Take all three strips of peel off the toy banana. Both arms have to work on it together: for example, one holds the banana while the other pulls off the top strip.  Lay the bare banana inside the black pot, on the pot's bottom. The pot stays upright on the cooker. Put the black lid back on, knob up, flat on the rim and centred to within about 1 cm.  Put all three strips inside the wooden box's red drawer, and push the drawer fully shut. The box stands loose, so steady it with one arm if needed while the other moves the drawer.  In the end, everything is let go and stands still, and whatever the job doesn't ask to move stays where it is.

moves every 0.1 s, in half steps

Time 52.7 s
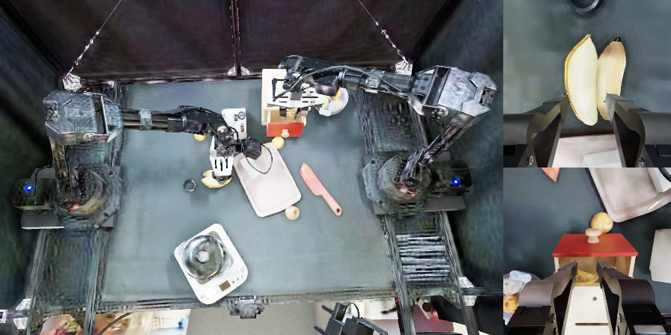C569 R528705370500600504400500501021 L475731330498595470489529595034

R509540523518502497500 L490518501
R509536521524502498500 L490518499498500504480
R507534520530500498500 L490518499498500504480
R505530518530500498500 L492518501498498504489
R505526516530498498500 L490518501498498506491
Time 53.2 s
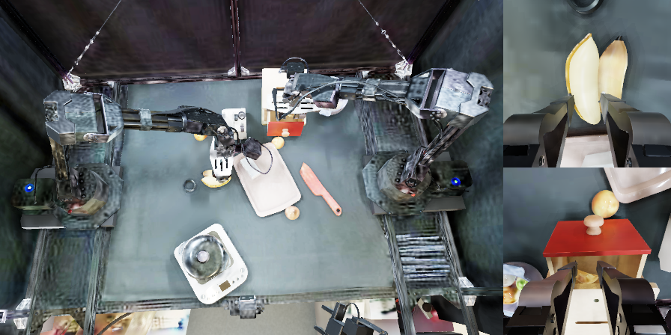C569 R528712374501597523400500503020 L475731330498595470489530595022

R507524514526498498500 L490518501498498506492
R507522512524498498500 L490518501500498506492
R507516509514498497500 L490504499
R506510500506498498500 L490488497
R506508496502500498514 L490476495
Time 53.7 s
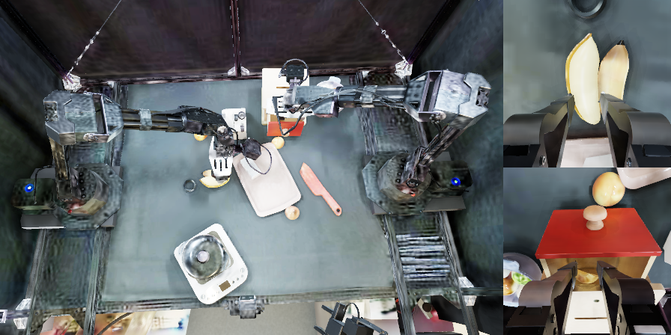C569 R528714377500594535400500502022 L474730330496595469488530595022

R506508494500500498512 L496466498
R506506494500500498507 L500474498
R506506494 L502486500
R507490488 L504494502
R507474482
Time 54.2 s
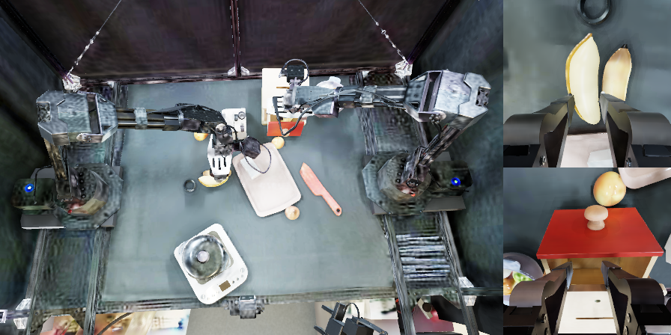C569 R529714376502594535400501503031 L474727329496595469488530595022

R504448466502494498500
R497424454504490502500
R491430421512466505500
R487444395520446505500
R486460375524432506500
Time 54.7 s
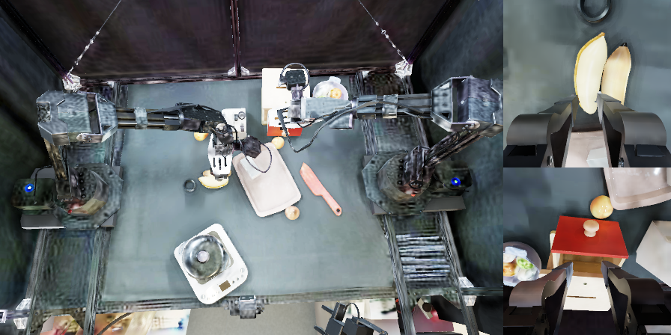C569 R527701362492591541402500481031 L474726329496595469488530595015

R488468371526428506500
R495476397522440505500
R497482422516452505500
R500500500500500500500 L500500500
R500500500500500500500
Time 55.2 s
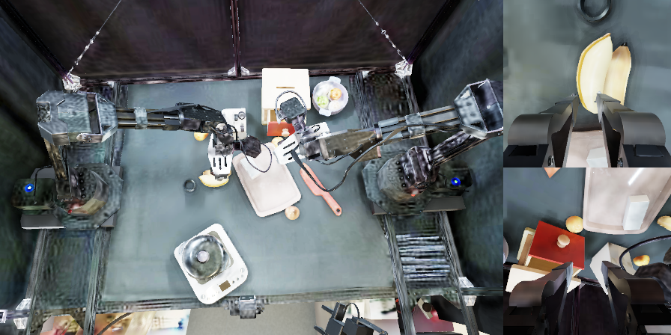C569 R525697345475586545413500451031 L474726329496595469488530595014

R502500504
R501498490
R500500494
hold
hold
L490484495509498493500
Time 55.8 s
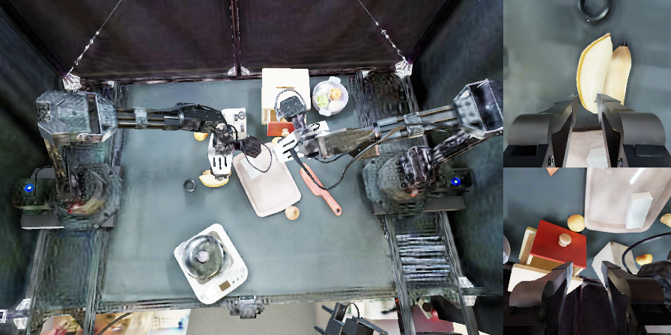C569 R525697345475586545413500451031 L474726329496595470487529595014

L479466489515498485500
R504502496 L457462483528496470507
R504502498 L439470480539494462507
L431482479541496455514
L425494479537500450510
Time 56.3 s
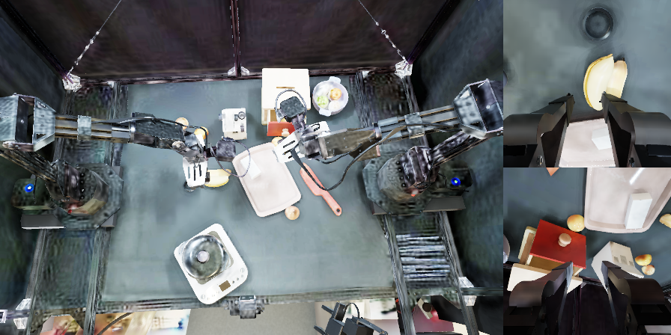C569 R525697345474585545413500451031 L464718326524597494488509599027

L435500484527502456511
L447504489520502463506
L464510496511502481500
L480514499504502494500
L488518501
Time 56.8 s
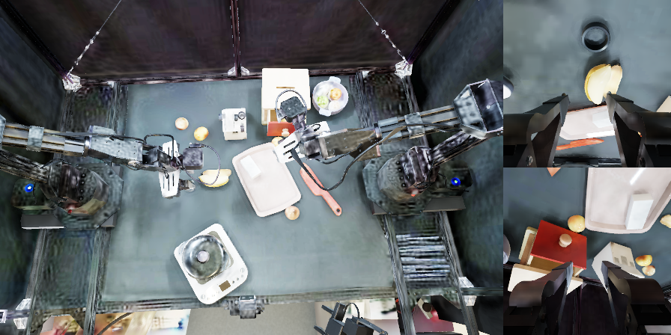C569 R525697345475585545413500451031 L457716324544590504490501599035

L490518501
L492516501
L492516501
L492516501
L494514502
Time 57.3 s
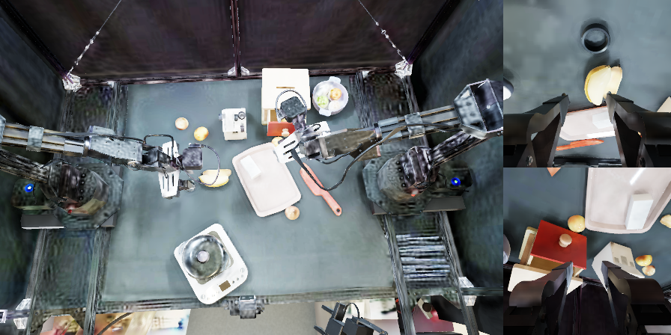C569 R525697345475585545413500451031 L457716324544590504490501599035

L494514502
L494514502
L494514502
L494514502
L494514502
L494510502
L496510502
L496508502
L496508502
L496508502
L496508502
L496508502
L496508502
L496508500
L496508500
L498508500
L498508502
L498506502
L498506502
L498506500
L511514509497504520500
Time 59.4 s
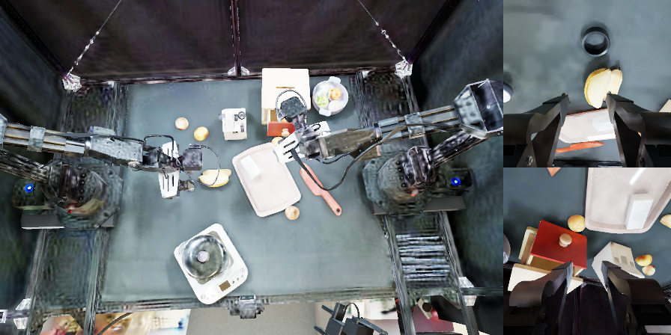C569 R525697345474585545413500451031 L456718324542591503491501600035

L525520516494506536500
L546522529481510551500
L558524534472512558500
L562528536460514558500
L562530534455518551500
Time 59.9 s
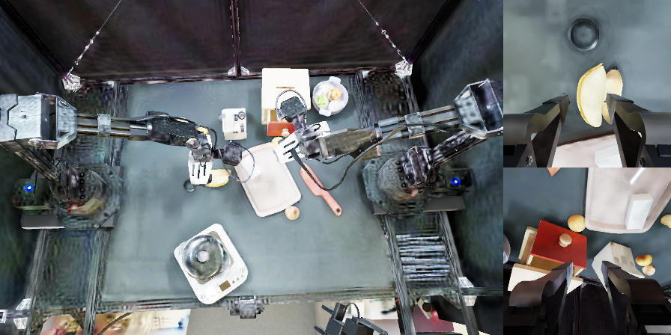C569 R525697345474585545413500451031 L466724329502599484500516599035

L545540517464512534500
L526548502477508517500
L515538491490504505500
L511526491
L510516493
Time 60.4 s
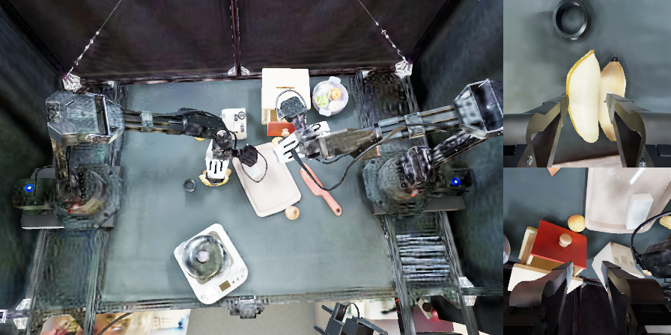C569 R525697345474585545413500451031 L470734330489595471500529596035

L509514493
L505508492
L503506492
L503506492
L503506492
L502504494
L502506494
L502506494
L502506494
L502504494
L502506494
L502504494
L502504494
L503506492
L502504494
L503500492
L505498490
L503498490
L503498490
L503498490
L503498490
L503498490
L503498490
L503498490
L503498490
L503498490
L503498490
L503498490
L503498490
L503496490
L503496490
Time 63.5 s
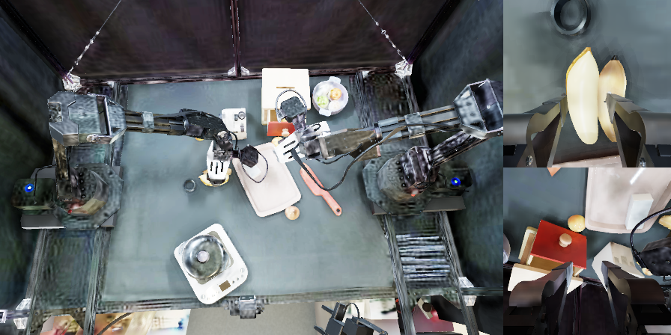C569 R525697345474585545413500451031 L471734330490595471500529596035

L503496490498502498478
L503496490498502498478
L503496490500502500487
L500496494500502500490
L502496494500502500491
L502496494500502500491
L502496494
L502496494
L502496494
L502496494
L502496494
L502496494
L502496494
L502496494
L502496494
L502496494
L502496494
L502496494
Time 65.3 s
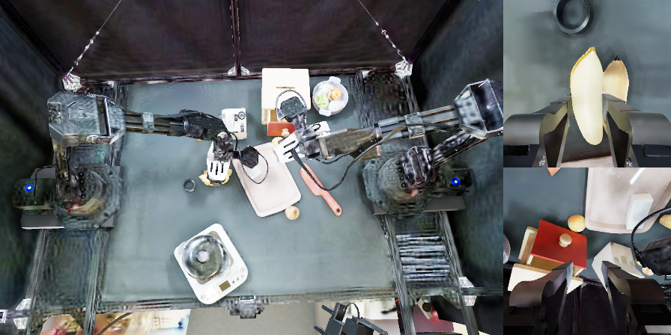C569 R525697345474585545413500451031 L471734329490595471501529596022

R479508479504490498500 L502492494
R459518457506478494500 L500486494
R428528429510466493513 L500482496
R411534414512460495513 L500478502502498500490
R404538406514460497507 L502478506
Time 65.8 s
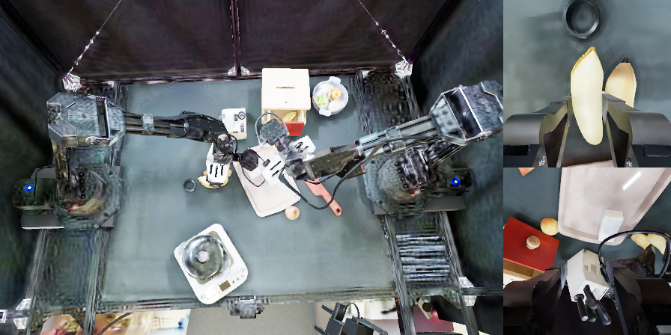C569 R513702333469584545425508434043 L470733327487595471501529596022

R402536403514460499500 L504482506
R402536405514462501500 L508484507
R402536405514464501500 L508484507
R415530418512472503500 L508484507
R430524431508478505500 L507486509
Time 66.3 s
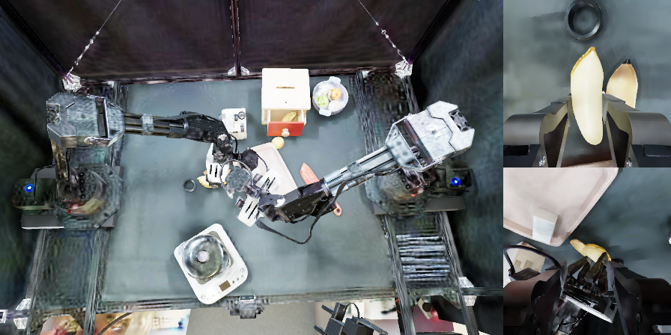C569 R494711313457579544445516418043 L470733327487595471500529596022

R456510461504486504500 L505486508
R477500484502494504500 L508486507
R490494497 L507486509
R494494498 L505486508
R496494500 L505486508
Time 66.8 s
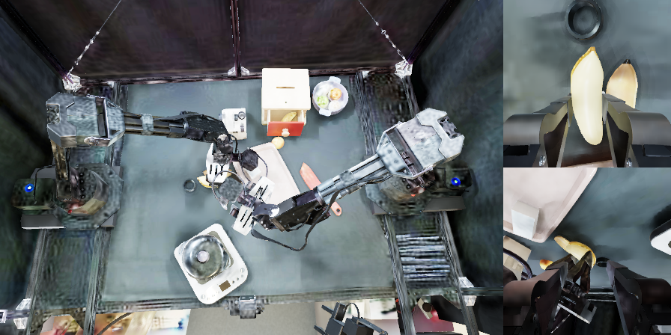C569 R490712309455578543449517416043 L470733327487595471500529596022

R496496500 L508486507
R496494500 L505486508
R496496500 L508486507
R496496500 L507486509
R496496498 L507486509
R496494498 L507486509
R498496500 L508486507
R498496500 L506490506
R498496500 L502494506
R498496500 L502496504
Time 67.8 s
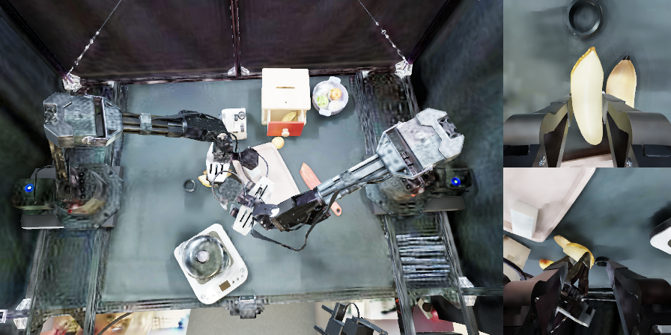C569 R490712309454578543448516416043 L471731327489595472501529596022

R498496500 L502498504
R498496500 L502498504
L500498504
L500498504
L500498504
L500498504
L500498504
L500498504
L500498504
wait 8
L487496481500500504490
L474492462500498506490
